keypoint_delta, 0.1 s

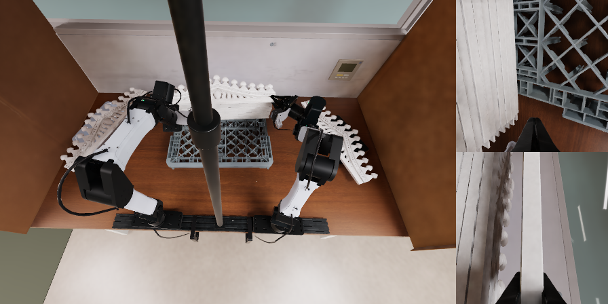R 197 599 616, -75 0 66, 2 -100 2, 12. L -206 637 518, 10 86 50, 4 50 -86, 0. Camera 863, 0 86 50, 100 0 0

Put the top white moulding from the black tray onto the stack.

R501505504503486504502511503 L500500500500500500500500500
